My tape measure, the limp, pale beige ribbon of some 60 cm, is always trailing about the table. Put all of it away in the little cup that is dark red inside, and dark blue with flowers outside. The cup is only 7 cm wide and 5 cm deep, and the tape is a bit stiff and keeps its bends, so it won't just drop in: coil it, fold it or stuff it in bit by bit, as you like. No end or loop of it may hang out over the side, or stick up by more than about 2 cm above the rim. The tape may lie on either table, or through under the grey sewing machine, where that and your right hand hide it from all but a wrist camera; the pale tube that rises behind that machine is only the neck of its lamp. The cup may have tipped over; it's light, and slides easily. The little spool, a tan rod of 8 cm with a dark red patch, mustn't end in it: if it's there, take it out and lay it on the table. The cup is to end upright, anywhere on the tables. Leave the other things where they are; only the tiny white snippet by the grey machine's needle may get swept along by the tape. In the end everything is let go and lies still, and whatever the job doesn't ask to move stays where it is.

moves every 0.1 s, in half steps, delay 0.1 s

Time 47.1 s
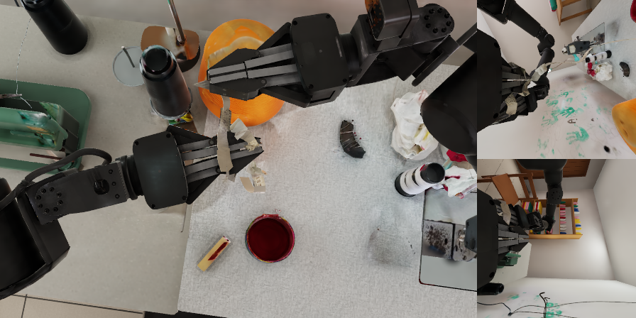C579 R496627291402496478478499598003e599653237 L508644278597500525475478594003e381637220

R505470495 L502500498449500487498
R507468495501502504498 L502498498447502487498
R505468495 L502500498445502487498
R505470495500504502498 L500498502443500486498
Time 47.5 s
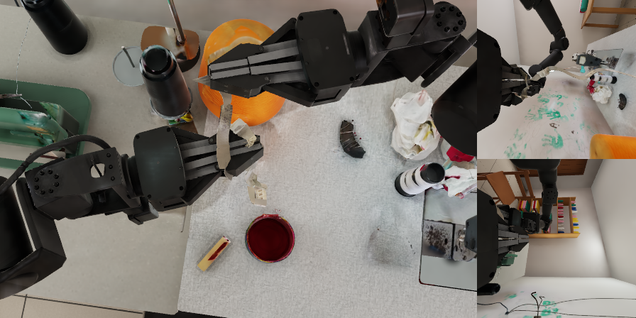C579 R496621290402494480480500598003e600652237 L509644278597500525476519595003e381637221

R507470495 L499500504440498484498
R507470493501502504498 L498500502438498484498
R505470493501504504498e498504498 L498500502436500485498e504516499
R505470493 L498500502436500485498e506520499
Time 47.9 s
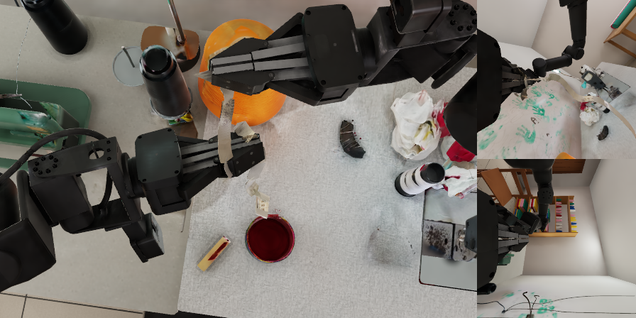C579 R497615289402492483483500599003e601651237 L509643277597500525481566572003e382638221

R505468491501502504498 L499502504434500483498
R505468491 L500504502430500482498
R505470491501502504498 L500502502428500482498
R505470491 L500502500426500482498
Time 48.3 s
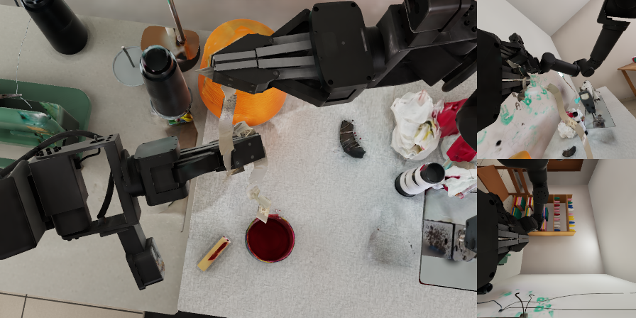C579 R498609287402490485485499599003e601651237 L509643278597500525493595529003e383640221

R507470491500502502498 L498502500426500480498
R505480495 L500504500458500489498
R505480495500502502498 L500508500456500489498
R505476493500504502498 L500504498432500481498
